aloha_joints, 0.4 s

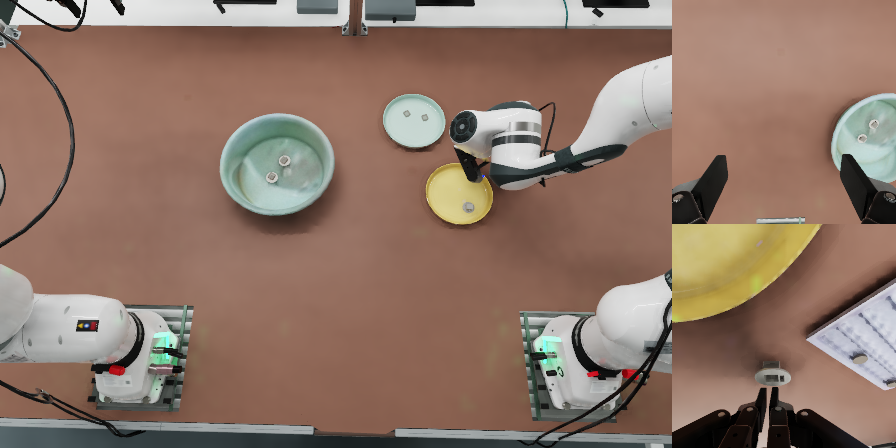R joints -17 36 43 -126 -77 110 -26, 501 -453 30, 20 -64 -74, 96 29 0, 8. L joints 2 8 0 -88 -3 97 0, 612 523 417, 3 -5 -100, 1 -100 5, 89. Camera -55 37 1038, 33 1 -94, 1 -100 -1
[0.030, 0.138, 0.004, -1.541, -0.050, 1.697, 0.006, 1.00, -0.301, 0.625, 0.756, -2.198, -1.350, 1.923, -0.454, 0.09]

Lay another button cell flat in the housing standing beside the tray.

[0.030, 0.138, 0.004, -1.541, -0.050, 1.697, 0.006, 1.00, -0.328, 0.577, 0.774, -2.237, -1.332, 1.947, -0.479, 0.09]
